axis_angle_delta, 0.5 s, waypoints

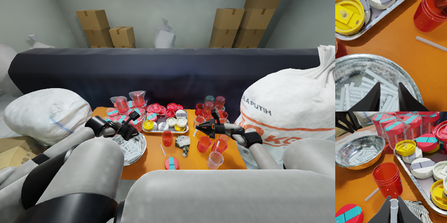R 457 -105 209, 30 91 -28, 90 -36 -24, 6. L 441 246 179, 36 -42 -83, -70 -71 6, 18. Base. Camera 63 60 721, 72 1 -70, 0 -100 -1

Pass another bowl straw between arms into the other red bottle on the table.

right position: -2.8 -5.2 -1.1; rotation: -0.77 -0.64 0.01 14.2; gripper: 0.0
left position: -4.2 9.8 -8.4; rotation: 0.82 0.54 0.18 14.0; gripper: 1.8
base: 0.0 0.0 -0.1
